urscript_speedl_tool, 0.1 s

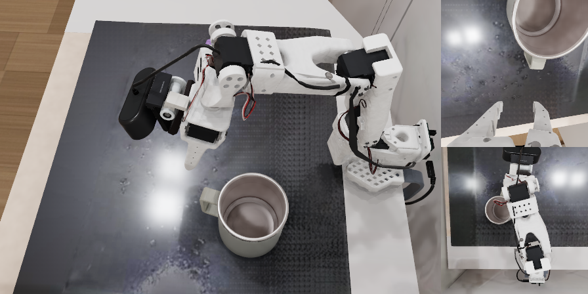R -42 420 213, -26 96 -5, -20 -10 -97, 33. Camera 558, -2 89 45, 100 3 0

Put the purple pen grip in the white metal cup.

speedl(in_tool([-0.126, -0.202, 0.066, 0.16, -0.20, 1.54]), a=5)
rq_move(182)
